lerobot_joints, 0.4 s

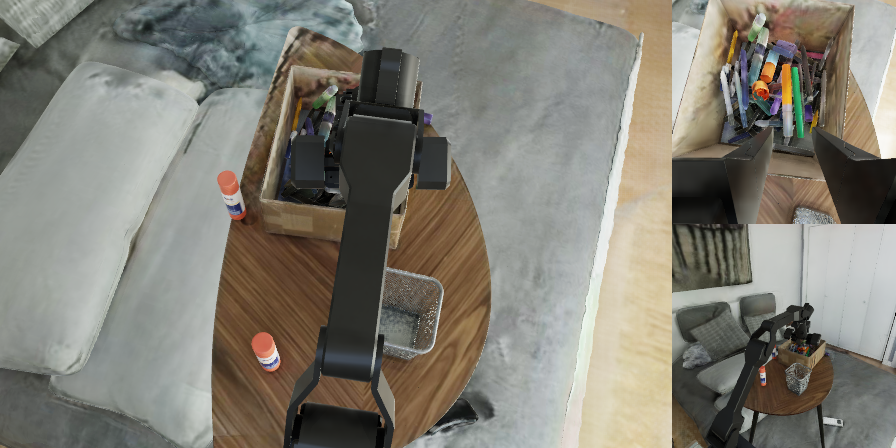R joints 1 132 132 -62 -4 -7, 552 28 147, 45 9 -89, 17 -98 -1, 35. Camera 152 0 811, 43 7 -90, 17 -98 0
{"j1.pos": 1.5, "j2.pos": 132.4, "j3.pos": 132.1, "j4.pos": -62.4, "j5.pos": -4.5, "j6.pos": -7.2, "grip.pos": 41}

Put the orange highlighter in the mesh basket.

{"j1.pos": 1.6, "j2.pos": 133.9, "j3.pos": 134.3, "j4.pos": -63.2, "j5.pos": -4.5, "j6.pos": -7.1, "grip.pos": 44}
